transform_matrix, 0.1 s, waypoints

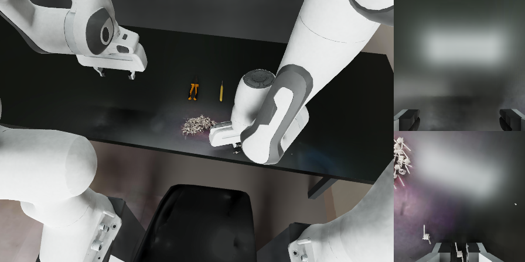R 290 -82 14, 0 1 -100, 34 -94 -1, 14. L 412 324 140, 0 0 -100, 0 -100 0, 78. Camera -139 -1 707, 55 7 -83, 13 -99 0
right matrix: 0.940 0.342 0.000 0.290 0.342 -0.940 0.006 -0.082 0.002 -0.006 -1.000 0.014; gripper: 0.014
left matrix: 1.000 -0.003 -0.003 0.412 -0.003 -1.000 0.000 0.324 -0.003 0.000 -1.000 0.140; gripper: 0.078

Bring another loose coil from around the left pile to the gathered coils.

right matrix: 0.941 0.340 -0.003 0.290 0.340 -0.941 0.005 -0.105 -0.001 -0.005 -1.000 0.066; gripper: 0.055
left matrix: 1.000 -0.002 0.002 0.412 -0.002 -1.000 0.007 0.324 0.002 -0.007 -1.000 0.140
